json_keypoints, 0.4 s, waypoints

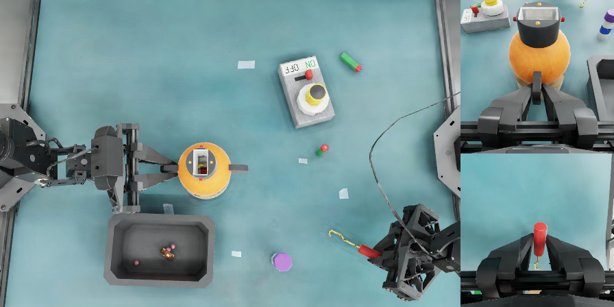R -186 -244 48, -15 30 -94, -85 44 28, 15. L -33 130 65, 6 -89 -44, -100 -5 -3, 10. Camera -151 35 781, 20 -2 -98, 0 -100 2
{"right": {"points": [-167.7, -280.0, 161.5, -170.8, -251.6, 43.7, -200.6, -236.3, 53.3]}, "left": {"points": [-39.6, 237.1, 118.8, -47.4, 129.1, 65.1, -17.7, 130.7, 65.9]}}

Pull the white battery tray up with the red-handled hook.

{"right": {"points": [-134.1, -249.0, 190.5, -160.0, -205.3, 81.4, -170.1, -191.2, 91.2]}, "left": {"points": [-39.5, 237.1, 119.2, -42.4, 129.3, 65.5, -22.5, 130.4, 66.0]}}
